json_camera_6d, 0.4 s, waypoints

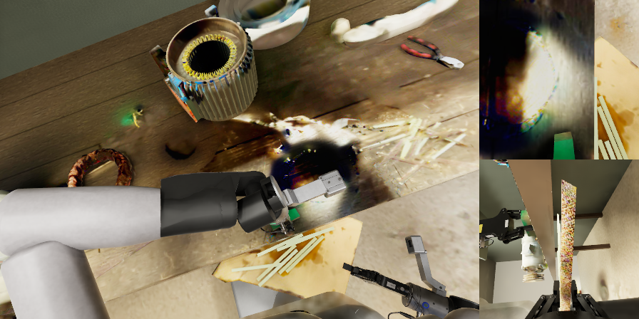R 281 283 673, -90 -28 34, 19 45 87, 13. L 122 153 677, 32 30 90, 35 84 -41, 29. Camera 719, -16 -37 -91
{"right": {"position": [0.281, 0.283, 0.673], "rotation": [0.395, -0.850, 0.349, 0.194, 0.448, 0.873], "gripper": 0.013}, "left": {"position": [0.122, 0.153, 0.677], "rotation": [0.880, -0.444, -0.167, 0.348, 0.843, -0.410], "gripper": 0.029}}

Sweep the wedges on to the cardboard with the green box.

{"right": {"position": [0.281, 0.283, 0.672], "rotation": [0.394, -0.851, 0.349, 0.193, 0.447, 0.873], "gripper": 0.000}, "left": {"position": [0.118, 0.145, 0.684], "rotation": [0.881, -0.445, -0.163, 0.353, 0.845, -0.403], "gripper": 0.051}}
